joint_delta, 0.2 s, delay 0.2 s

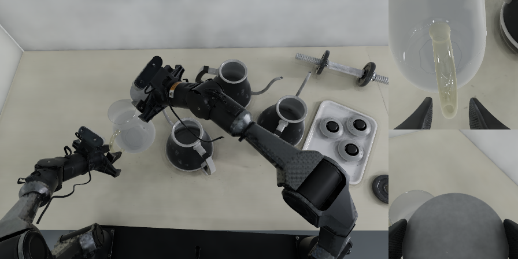R joints 48 113 -104 17 31 -24, 369 153 276, 43 69 -59, 87 -49 5, 88. L joints 21 75 -22 -64 35 108, 255 282 104, 52 -34 -78, -54 -84 0, 35. Camera 4 -2 869, 40 4 -92, 3 -100 -3

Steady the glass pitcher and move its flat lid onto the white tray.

R460412635442423537486 L540455491571551443501
